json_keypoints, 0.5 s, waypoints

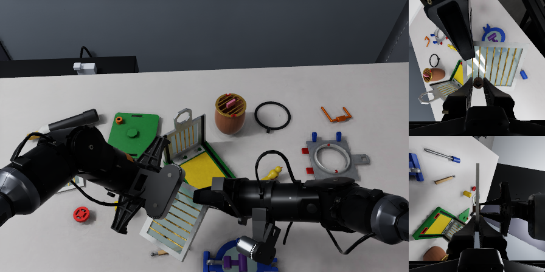R 259 1 169, 29 85 -45, -11 49 86, 6. L 279 64 152, 13 -49 -86, -79 47 -39, 21. Camera -8 16 719, 59 -4 -81, -6 -100 0
{"right": {"points": [224.3, -100.9, 223.1, 259.9, -5.6, 158.3, 257.1, 7.1, 180.5]}, "left": {"points": [263.6, 123.0, 255.2, 262.6, 73.6, 143.9, 295.2, 54.3, 159.7]}}

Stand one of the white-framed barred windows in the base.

{"right": {"points": [224.4, -101.0, 222.8, 260.8, -5.2, 159.6, 258.7, 4.8, 176.7]}, "left": {"points": [263.2, 123.0, 255.3, 255.6, 77.5, 140.7, 301.8, 50.4, 163.1]}}
